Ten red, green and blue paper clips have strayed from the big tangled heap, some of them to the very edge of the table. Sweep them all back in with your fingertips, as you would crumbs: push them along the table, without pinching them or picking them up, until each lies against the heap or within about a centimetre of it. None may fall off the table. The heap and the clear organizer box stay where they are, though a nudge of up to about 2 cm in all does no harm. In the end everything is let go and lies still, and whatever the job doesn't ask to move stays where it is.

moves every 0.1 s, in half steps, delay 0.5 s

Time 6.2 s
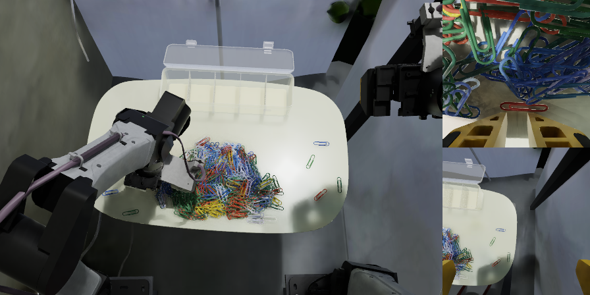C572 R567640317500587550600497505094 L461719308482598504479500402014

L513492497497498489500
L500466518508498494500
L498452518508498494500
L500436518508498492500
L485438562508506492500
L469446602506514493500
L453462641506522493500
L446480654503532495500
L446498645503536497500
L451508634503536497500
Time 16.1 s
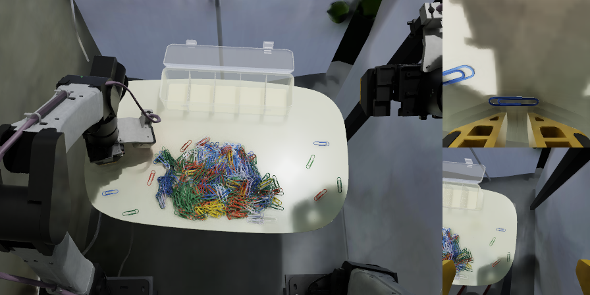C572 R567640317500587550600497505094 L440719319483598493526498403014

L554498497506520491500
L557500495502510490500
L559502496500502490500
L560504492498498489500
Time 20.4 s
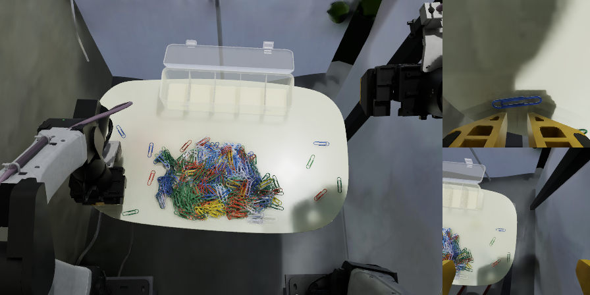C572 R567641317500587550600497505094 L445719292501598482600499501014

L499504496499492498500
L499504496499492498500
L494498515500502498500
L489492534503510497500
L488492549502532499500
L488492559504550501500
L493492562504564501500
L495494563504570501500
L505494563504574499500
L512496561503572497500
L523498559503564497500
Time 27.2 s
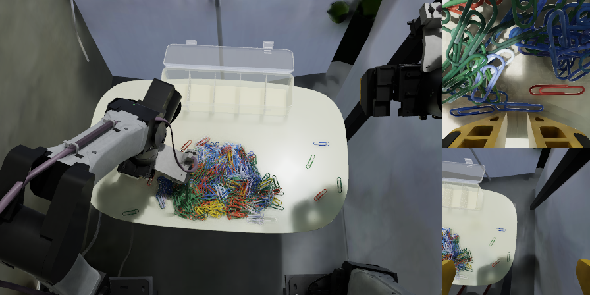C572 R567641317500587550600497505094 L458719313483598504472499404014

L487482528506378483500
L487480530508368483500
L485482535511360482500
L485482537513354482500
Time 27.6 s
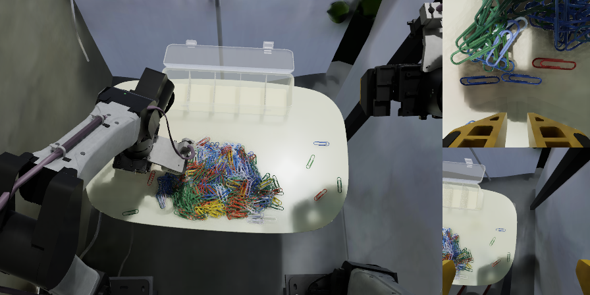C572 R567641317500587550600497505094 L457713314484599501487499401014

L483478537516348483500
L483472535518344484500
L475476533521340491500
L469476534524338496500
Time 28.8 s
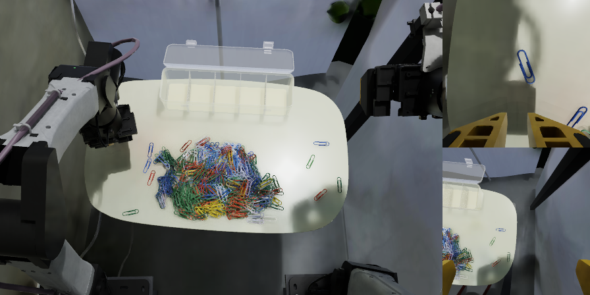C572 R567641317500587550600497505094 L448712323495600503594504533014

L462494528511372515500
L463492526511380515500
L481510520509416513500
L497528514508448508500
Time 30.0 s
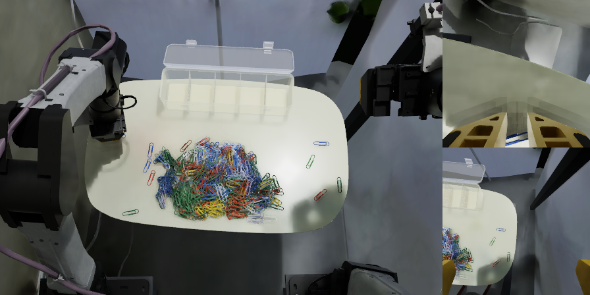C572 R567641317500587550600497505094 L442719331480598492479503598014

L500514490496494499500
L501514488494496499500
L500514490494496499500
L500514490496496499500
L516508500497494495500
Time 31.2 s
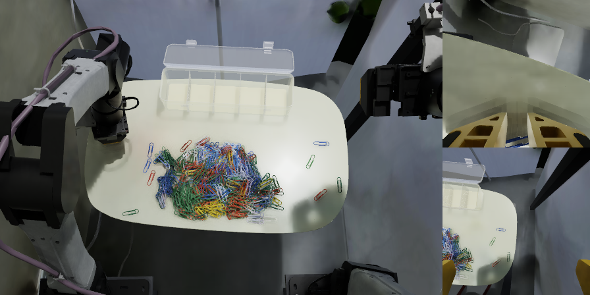C572 R567641317500587550600497505094 L444720331480598492477504597014

L535494500501564496500
L539498493501556496500
L543498486501536494500
L548498481503520495500
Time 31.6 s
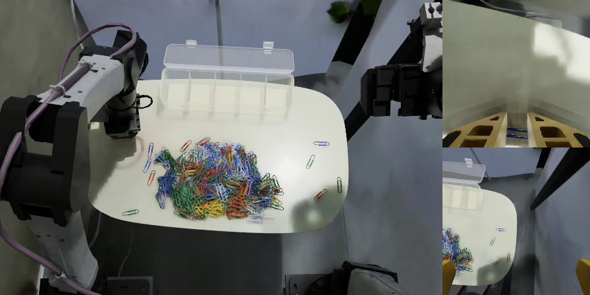C572 R567641317500587550600497505094 L450720333479598494488503599014

L537508474498510493500
L524516471492504492500
L512516476490500491500
L512516476490498491500
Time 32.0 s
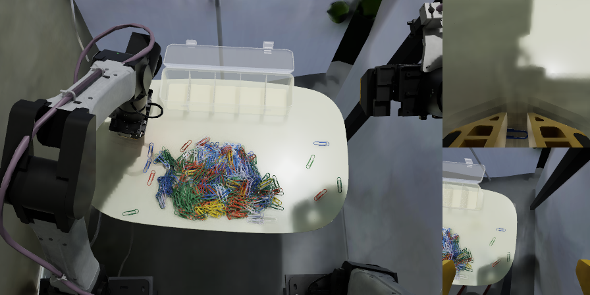C572 R567641317500587550600497505094 L455720334478598502518502598014

L512516476490498491500
L512516476490498491500
L512516476490498491500
L512516476490500491500
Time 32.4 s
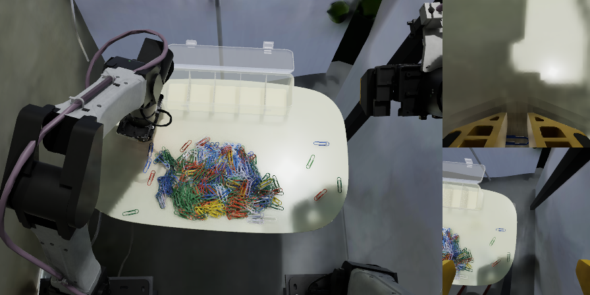C572 R567641317500587550600497505094 L459720333478597506525500597014

L512516476490500491500
L512516476490498491500
L518506476495488488500
L523498475498476485500
L533500473495478486500
L541504475495484488500
L548504479490508491500
L548506479485530494500
L541502485486554497500
L533498492491572496500
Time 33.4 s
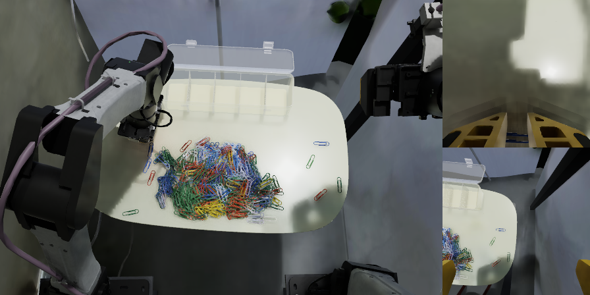C572 R567641317500587550600497505094 L459720332479598505520499598014

L529500491493582494500
L526502486493588494500
L528502480495592495500
L529502476493596494500
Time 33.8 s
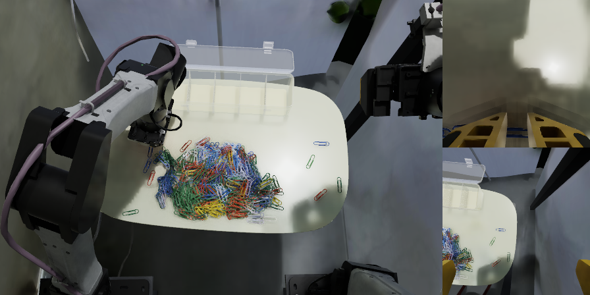C572 R567641317500587550600497505094 L465720330481598504526501597014

L528504470493590494500
L525506467491584494500
L522508460491566494500
L521508456491552496500
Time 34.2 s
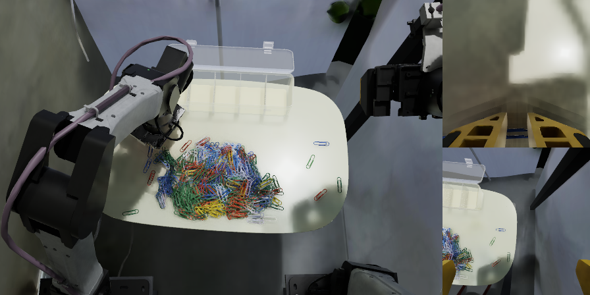C572 R567641317500587550600497505094 L468720329483598509560503580014

L515516454487532495500
L509524455483520496500
L505524462484510496500
L505524464484506496500
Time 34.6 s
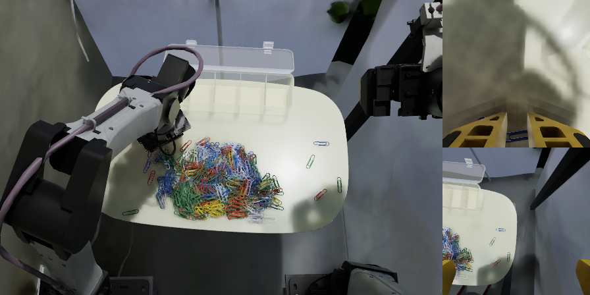C572 R567641317500587550600497505094 L470720327488598515587503549014

L505524462484504496500
L505522464484504496500
L505524462484504496500
L505524464484504496500
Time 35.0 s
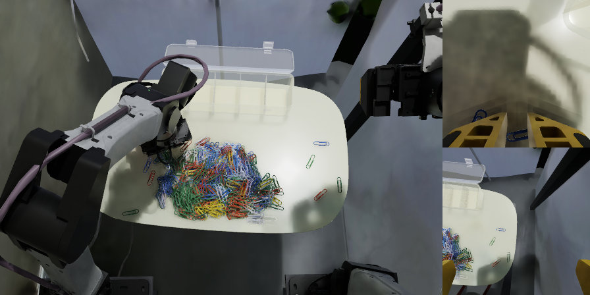C572 R567641317500587550600497505094 L472720325491598517594503534014

L505524462484504496500
L505524462484504496500
L501492494495500495500
L498460524505498495500
L500446527508498494500
L501430531510498494500
L485428484500500492500
L473428436490502489500
L464444394483506484500
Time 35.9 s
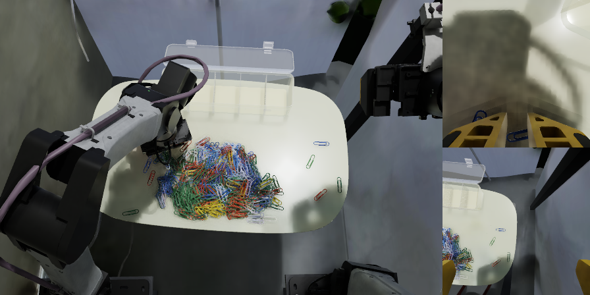C572 R567641317500587550600497505094 L472719324491598516594503533014

L460470369476508482500
L461490359472508481500
L463500357472510481500
L468514369473510483500
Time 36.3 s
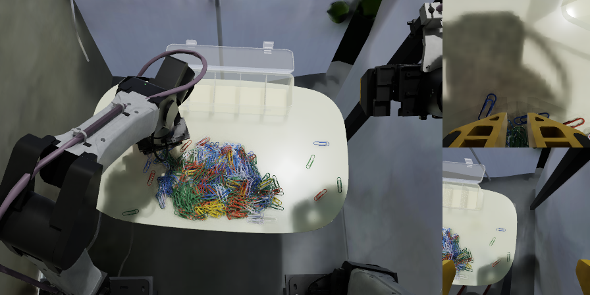C572 R567641317500587550600497505094 L470714322492599512595504532014

L472528380472512487500
L485520426482508489500
L494504466492504492500
L503492497501500494500
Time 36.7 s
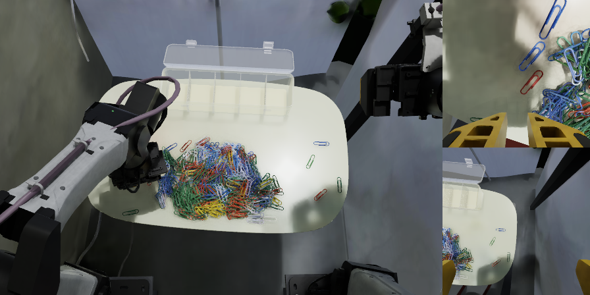C572 R567641317500587550600497505094 L462710299497600497596504528014

L502490500
L502492500
L502492500
L500492500
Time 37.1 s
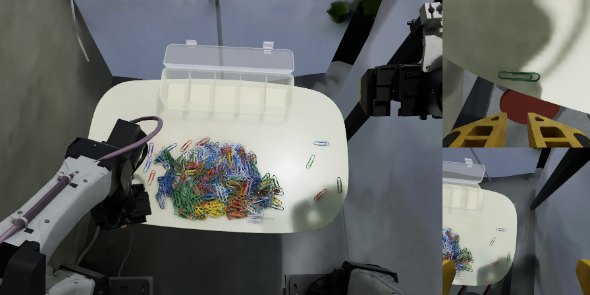C572 R567641317500587550600497505094 L457714281500598482597504523014

L500496500
hold
hold
hold
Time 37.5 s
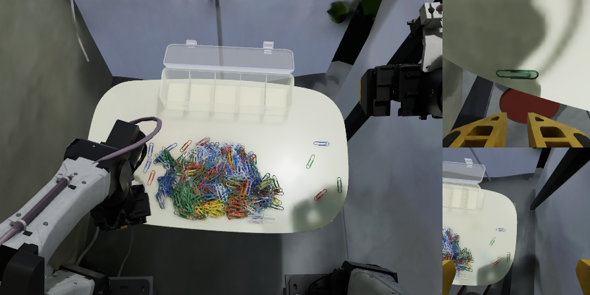C572 R567641317500587550600497505094 L458714281502598483598502522014

L500516492501500494500
L500532482503500488500
L499538479498500491500
L499532485495502495500
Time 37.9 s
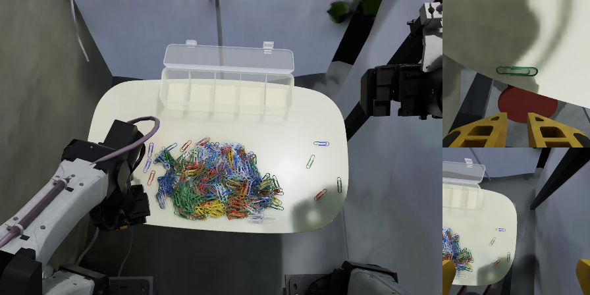C572 R567641317500587550600497505094 L458713281503598483597501523014

L501518506
L500510518500502500500
L499506522
L498502526
L500500527
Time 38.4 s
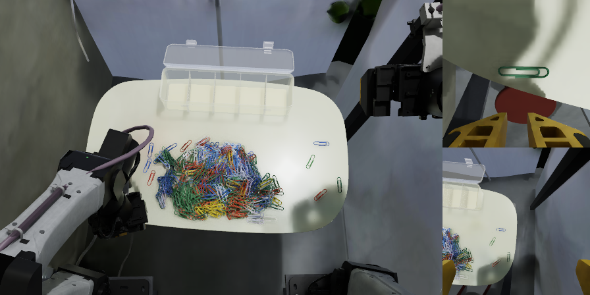C572 R567641317500587550600497505094 L457717278506598483597498524014

L503500530
L504500526
L503500521
L502498519
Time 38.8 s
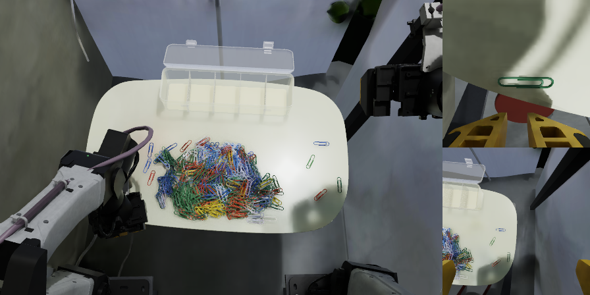C572 R567641317500587550600497505094 L457719278507598481597498524014

L502498519
L502498519
L500500516
L500500508
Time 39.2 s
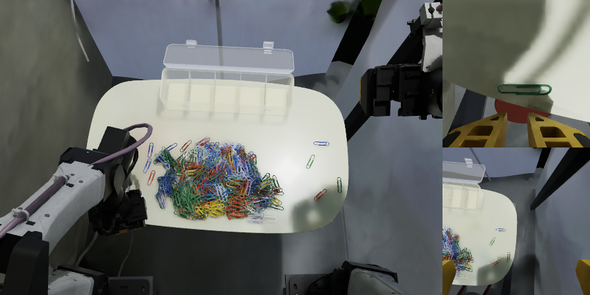C572 R567641317500587550600497505094 L457719279507598481597497524014

L499500504
hold
hold
hold
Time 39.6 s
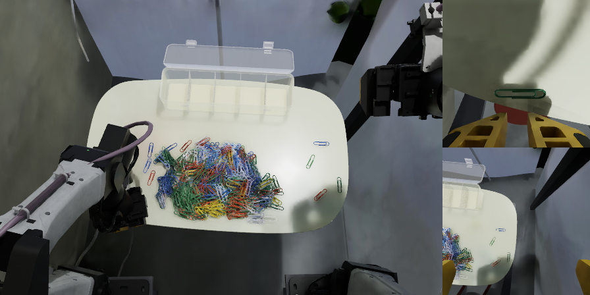C572 R567641317500587550600497505094 L457719281507598483597497523014

hold
L491504510501504502500
L485510519502508507500
L479508526501520506500
L477504525499532504500
L481504526499556504500
L487504521500576502500
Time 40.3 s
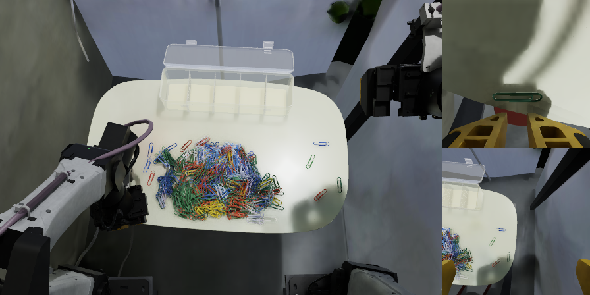C572 R567641317500587550600497505094 L457719282508598483597497523014

L489504518498590501500
L492506515498596501500
L501506515498586500500
L507506514497576497500
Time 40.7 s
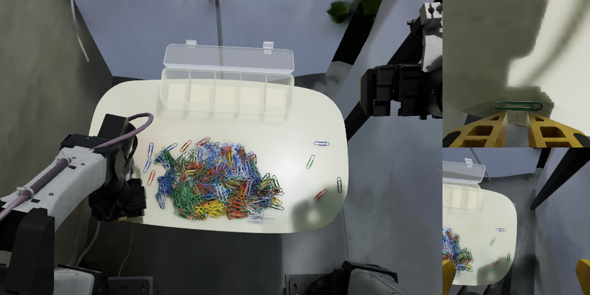C572 R567641317500587550600497505094 L456719286506598482599497514014

L506508508497552497500
L506510499496532499500
L503510495498516500500
L505510495498510500500
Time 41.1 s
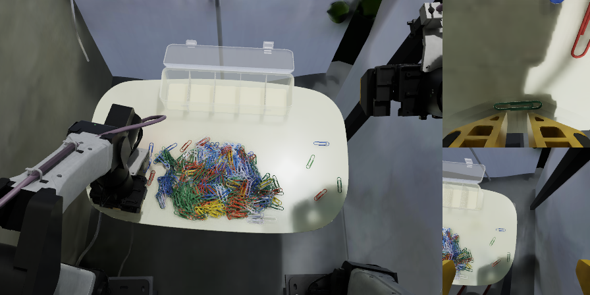C572 R567641317500587550600497505094 L454719290499598481597496475014

L503510495498506500500
L505510495
L505510495
L505510495
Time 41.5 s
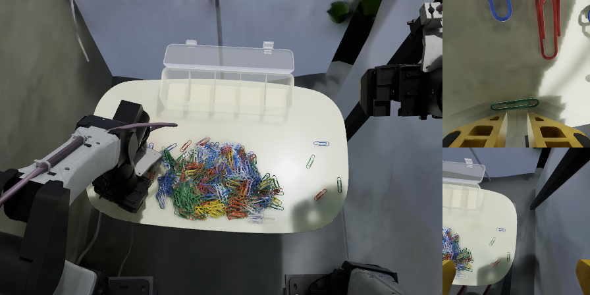C572 R567641317500587550600497505094 L454719291495598481588495452014

L505510495
L505510495
L503506505500522500500
L500504516502542500500
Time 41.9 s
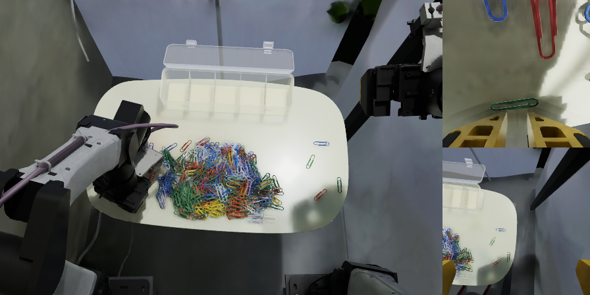C572 R567641317500587550600497505094 L454719291494598481587495451014

L505506522502564499500
L509506523500576498500
L511504515500584498500
L512504511499586498500
L512504503499588496500
L513504497497588495500
L516506492499580496500
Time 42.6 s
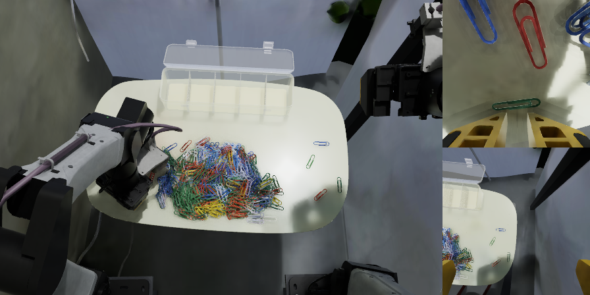C572 R567641317500587550600497505094 L454719294491598484576496435014

L519506488499572496500
L529508484499552496500
L537510482497534495500
L544512480495520495500
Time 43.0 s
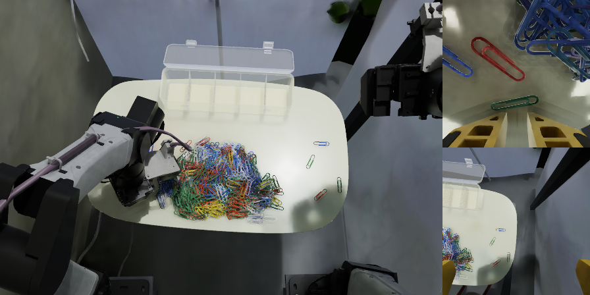C572 R567641317500587550600497505094 L454719297486598489544496410014

L545514476493514494500
L533516475491506494500
L525518473489502493500
L519518474487500493500
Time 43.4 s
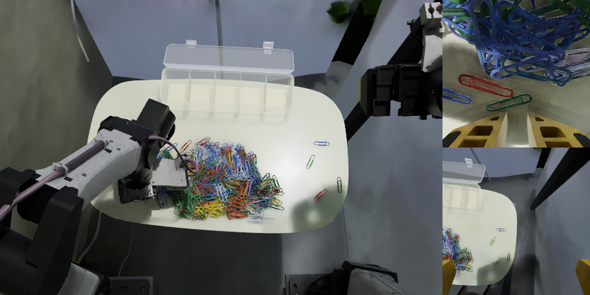C572 R567641317500587550600497505094 L457719300484599497512499401014

L519518474488498491500
L519518474488498491500
L519518474488498491500
L519518472488498491500
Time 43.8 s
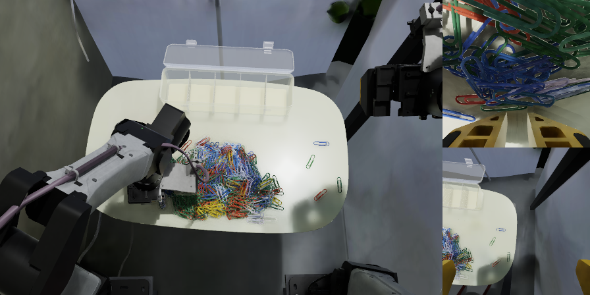C572 R567641317500587550600497505094 L461719300483599500504501400014

L519518472488498491500
L519518472488498491500
L519518474488498491500
L507498487496500493500
L495478503503500497500
L498464500503498495500
L504450499502496490500
R487532485492488500460 L500428502504476483500
R475562469485476501460 L495412505504458474500
R475596453474468496460 L485392511509438465540
R476608447471462493460 L482382514511426462540
R475622444467458490470 L475372517516418459540
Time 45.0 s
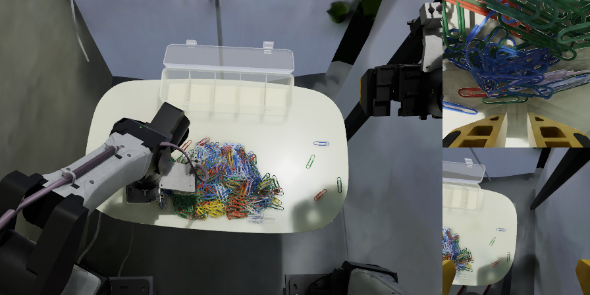C572 R567641317500587550600497505094 L461717300483599500504501400014

R473628444468456488490 L472366520519414457540
R475638444462454487500 L464358522525410457529
R479646443459452484500 L459356525528408460509
R485644445460452480500 L455356526532408463500
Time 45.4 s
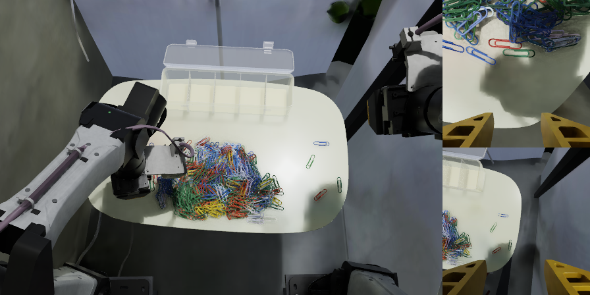C572 R565652312497592539599498513034 L457702301492600500525502403044

R487642445460454478500 L450358527533410467500
R492632451464456477500 L444372527529412474500
R497626454467458475500 L438386528528414480500
R501608461471464476500 L442398527527422484500
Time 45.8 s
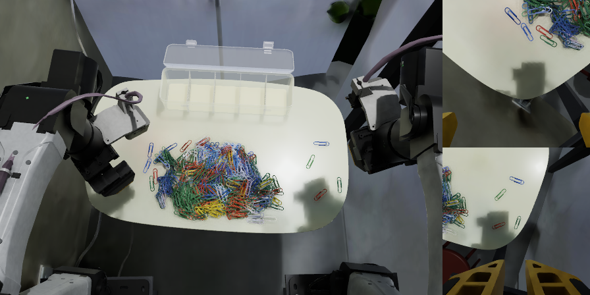C572 R560674303494598519594499534015 L448680306507599512566504425093

R506594468475470477500 L446408528524430487500
R509558482485480484500 L468446515513452489500
R510528486490488489500 L485478502504470491500
R509510490496494493500 L495500495498484493500
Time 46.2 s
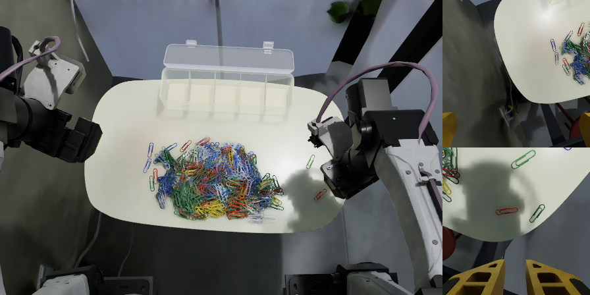C572 R556697296501600498583501555015 L438658311507593535593506464093

R506508491497494495500 L499502494497490495500
R504508491497494495500 L499500494497494497500
R504508491497496497500 L499500494499496498500
R504506493
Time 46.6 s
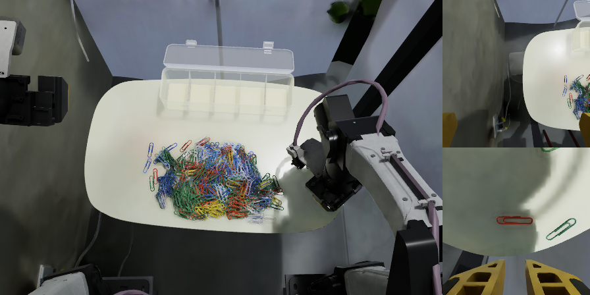C572 R556710293510599488575501566015 L430644317498587549600505495093

R503504497
hold
hold
hold
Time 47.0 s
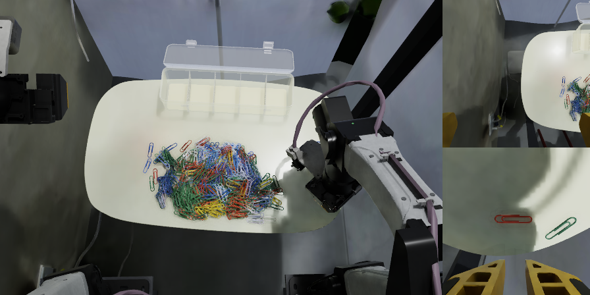C572 R556710293512598487574500567015 L430644316498588548600503499093

hold
R500518498500502498500
R499536496
R497538495
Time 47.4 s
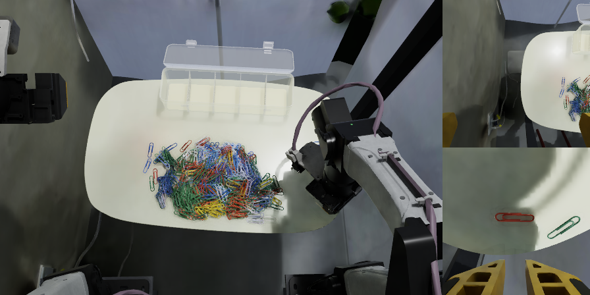C572 R557711292513598487573500568015 L430644316498588548600502500093

R493530496
R490522498498504501500
R489520493498506501500
R492514492497506503500
R492512490497506503500
